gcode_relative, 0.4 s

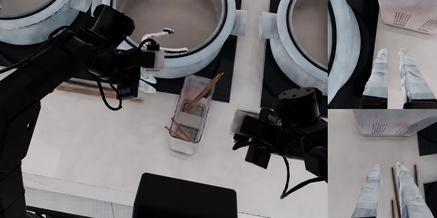R 273 -100 156, 22 59 -78, 98 -15 15, 23. L 351 101 151, 12 -62 -78, -99 -15 -3, 16. Camera 58 16 884, 31 6 -95, 19 -98 0

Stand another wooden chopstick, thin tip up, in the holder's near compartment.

T1 G91 G1 X12.5 Y-31.1 Z-39.5 A-15.9 B4.8 C3.2 S24.0
T2 G91 G1 X0.8 Y37.3 Z-37.0 A13.0 B1.9 C-2.3 S17.5
